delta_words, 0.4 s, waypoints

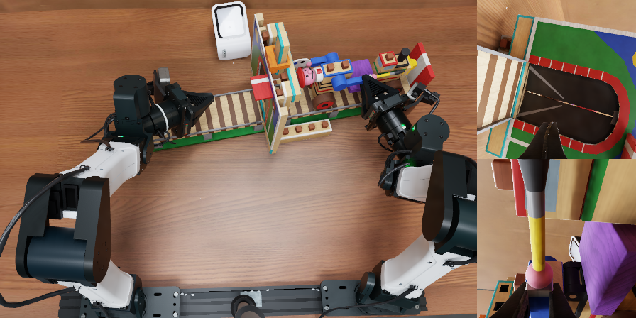R 270 738 414, -44 1 90, 4 100 1, 13. L -56 758 382, 79 31 52, 19 -94 28, 0. Camera 910, 1 95 31, 100 -1 0

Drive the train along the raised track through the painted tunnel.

R right 11 away 3 ccw 1 close 7 L right 0 tipaway 0
